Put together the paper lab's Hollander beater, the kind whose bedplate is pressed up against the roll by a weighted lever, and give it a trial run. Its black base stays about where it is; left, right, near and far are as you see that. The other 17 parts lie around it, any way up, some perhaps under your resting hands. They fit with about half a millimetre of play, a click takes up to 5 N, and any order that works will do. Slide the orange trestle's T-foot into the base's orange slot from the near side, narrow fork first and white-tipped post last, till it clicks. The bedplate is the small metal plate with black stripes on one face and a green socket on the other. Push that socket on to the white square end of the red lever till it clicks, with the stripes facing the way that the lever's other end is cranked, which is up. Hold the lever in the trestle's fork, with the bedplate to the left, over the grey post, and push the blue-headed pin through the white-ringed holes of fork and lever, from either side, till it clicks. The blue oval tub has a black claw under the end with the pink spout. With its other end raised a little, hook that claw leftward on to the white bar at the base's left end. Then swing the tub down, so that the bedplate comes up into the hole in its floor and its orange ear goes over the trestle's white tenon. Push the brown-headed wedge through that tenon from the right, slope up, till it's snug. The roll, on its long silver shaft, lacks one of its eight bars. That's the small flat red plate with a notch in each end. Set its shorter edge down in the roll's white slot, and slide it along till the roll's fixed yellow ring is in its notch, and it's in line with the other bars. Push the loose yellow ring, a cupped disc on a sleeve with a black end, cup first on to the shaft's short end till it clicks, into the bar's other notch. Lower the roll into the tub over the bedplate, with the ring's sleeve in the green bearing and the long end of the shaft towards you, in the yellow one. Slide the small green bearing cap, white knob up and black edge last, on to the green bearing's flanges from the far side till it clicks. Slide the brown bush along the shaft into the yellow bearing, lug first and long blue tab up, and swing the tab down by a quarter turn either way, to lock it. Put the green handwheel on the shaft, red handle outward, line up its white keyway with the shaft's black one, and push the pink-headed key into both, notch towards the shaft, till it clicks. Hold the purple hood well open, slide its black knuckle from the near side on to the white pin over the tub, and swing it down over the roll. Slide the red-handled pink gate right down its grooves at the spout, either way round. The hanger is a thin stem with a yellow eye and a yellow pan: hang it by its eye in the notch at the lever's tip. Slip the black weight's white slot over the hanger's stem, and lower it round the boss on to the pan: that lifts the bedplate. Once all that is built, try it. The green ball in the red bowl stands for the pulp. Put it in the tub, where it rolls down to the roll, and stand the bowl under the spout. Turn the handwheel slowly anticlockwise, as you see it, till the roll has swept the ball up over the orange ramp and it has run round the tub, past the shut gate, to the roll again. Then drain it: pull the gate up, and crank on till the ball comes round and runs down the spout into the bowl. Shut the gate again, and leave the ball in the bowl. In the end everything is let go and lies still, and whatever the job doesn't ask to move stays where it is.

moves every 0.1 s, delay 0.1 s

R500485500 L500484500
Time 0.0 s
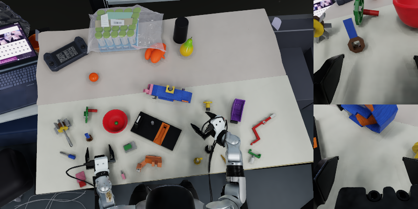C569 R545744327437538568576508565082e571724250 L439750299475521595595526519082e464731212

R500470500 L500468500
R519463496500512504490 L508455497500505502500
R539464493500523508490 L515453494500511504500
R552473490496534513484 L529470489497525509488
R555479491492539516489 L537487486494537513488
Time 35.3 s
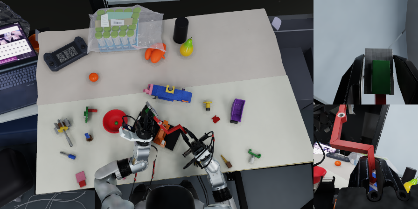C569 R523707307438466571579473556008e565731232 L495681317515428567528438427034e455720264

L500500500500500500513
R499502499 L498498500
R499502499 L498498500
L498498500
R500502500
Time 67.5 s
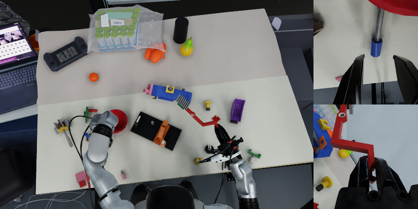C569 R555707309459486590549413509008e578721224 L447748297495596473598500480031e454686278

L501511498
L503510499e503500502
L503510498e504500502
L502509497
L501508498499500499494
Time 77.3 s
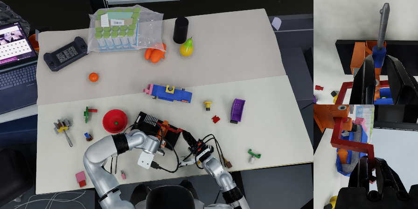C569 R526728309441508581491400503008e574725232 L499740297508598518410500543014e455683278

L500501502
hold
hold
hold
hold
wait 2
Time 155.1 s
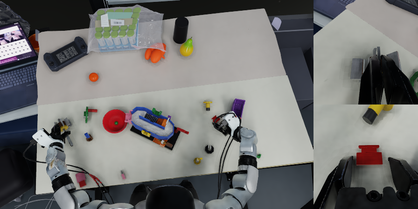C569 R567755329451564560578501562045e576714259 L395738319468543585579462549003e433708243

R499500500500500501482
R499500500500500501482
R500500500500500500464
R500500500500500500468
R500500499500500500469
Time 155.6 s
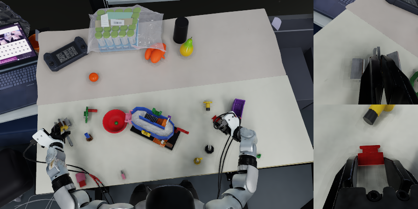C569 R567755329451564560578501563032e576714259 L395738319468543585579462549003e433708243

R500500499500500500469
hold
hold
hold
hold
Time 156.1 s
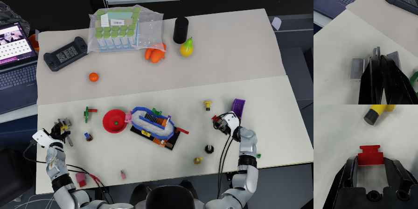C569 R567755328451564559578501563032e576714259 L395738319468543585579462549003e433708243

hold
R501494500 L500495500
R501487500 L500488500
R496470501503498503490 L509474505504504507498
R492456503506496506490 L516462510509509516498
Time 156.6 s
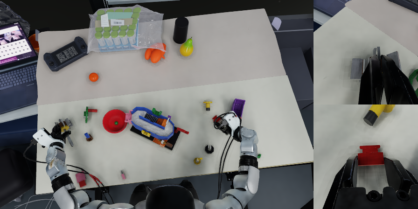C569 R567749328450563560577501563032e578712258 L399738318471545584581465547003e433709241

R486441504509494511490 L532446518520513524498
R483433505510493514490 L543433524530514528498
R480428505509495518490 L554429524536514525498
R479425506507497520490 L558433521536513521498
R477425506502498521490 L562440516533514518498
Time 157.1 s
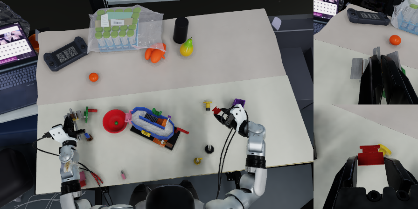C569 R560724330436545562572509569032e581706259 L417723326481511598596480521003e435714238

R477426505498499520490 L564443512531514517498
R475431504492500515490 L567447510529515517498
R474435504488501509490 L569451508526515518498
R468443506487502493490 L571456506524514520498
R466454508486504480490 L572458504523513522498e514507523
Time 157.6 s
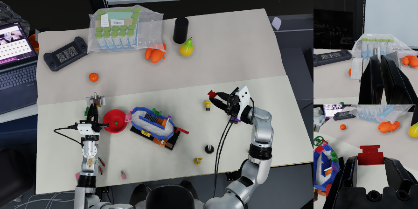C569 R547689333428537558568525568032e576691269 L447708333506476597600502495003e441720244

R467479510491503465490 L573462502522512526498
R471502512494503456490 L573464501522511530498
R479516512496501464490 L574468501523508536498
R489515512498501476490 L575471501524506539498
R498510510499502489490 L574477501525501542498
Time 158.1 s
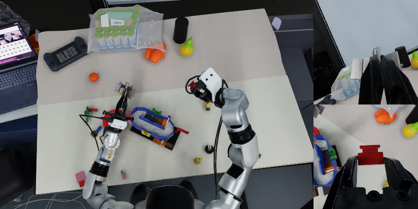C569 R533685337455571554573494568032e563671278 L482696337539462584582556487003e448720257

R498502508501501495490 L572480501527497542498
R499497505502501498490 L567483501528491541498
R499495503 L563484501530486540498
R500494502 L554485501530480538498
R500494502 L549486501530477537498
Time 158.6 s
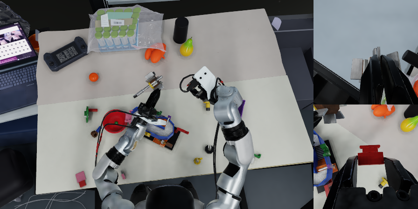C569 R532686338457572554573492568032e560671279 L509693339550463578538591519003e457716269

R500495502 L543489503527474537498
R500495502 L541490504525472537498
R500496501 L534492505521474531498
R500497501 L528493505517476526498
L518494504512482519498
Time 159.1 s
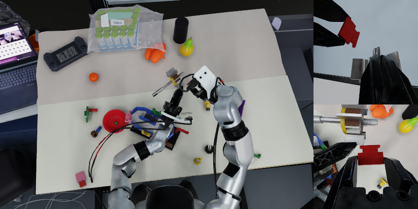C569 R532685339458572556573491568032e560670279 L527694343538464586474584547003e474712277

L512493503509488513498
L506491501506494507498
L505490500505498504498
L505488498505501502498
L504487498504502501498
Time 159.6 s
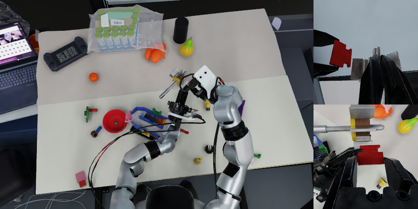C569 R532685339458572556573491567032e560670279 L528695344532465588461580546003e481710277

L505486497504502500498
L506486497504503500498
L503490499503501501498
L502494499
L500496500
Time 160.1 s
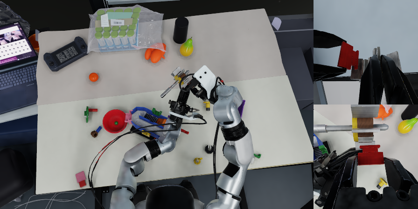C569 R532685339458572556573490567032e560670279 L529692343535463586462578549003e481710278

hold
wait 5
R498501502499500500490
R496501505497501500490
R497501506496501499490
R501502504497502499490
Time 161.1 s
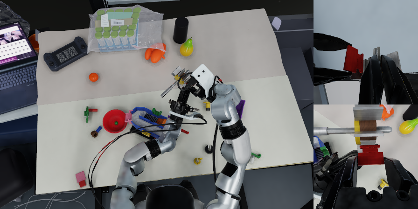C569 R530684340458573554573492568032e557669279 L529692343534462586462578549003e481709278

R504503502
R502502500
R502502500
R502501500
R502501500
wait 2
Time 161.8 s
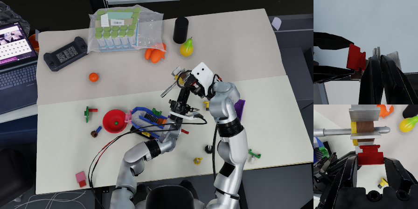C569 R531685340459574554574492567032e555668279 L529692343534462586462578549003e481709278

hold
R499500501
R497501503
R496500504
R495500505
R495500505
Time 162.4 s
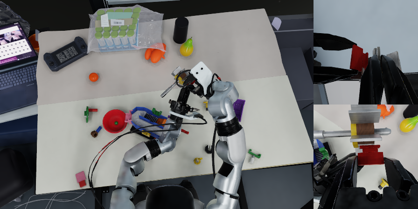C569 R530685341459574553574493567032e553667280 L529692343534462586462578549003e481709278

R495500506
R496500505
R499500503
hold
hold
